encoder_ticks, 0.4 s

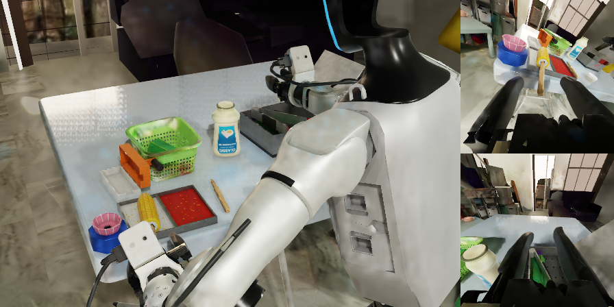R joints -38 -70 45 -2 72 -20 -48, 386 -291 150, 94 -35 -7, -35 -94 1, 41. L joints -13 66 -55 7 -83 -38 -23, 263 178 32, 80 -56 -22, -46 -80 38, 55. Camera -261 594 571, 58 -66 -48, -75 -66 0
1621,1255,2565,2026,2865,1826,1504,41,1902,2804,1424,2125,1108,1617,1786,55

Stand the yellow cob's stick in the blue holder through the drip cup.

1621,1255,2565,2026,2865,1826,1504,40,1772,2972,1413,1979,1066,1915,1863,42
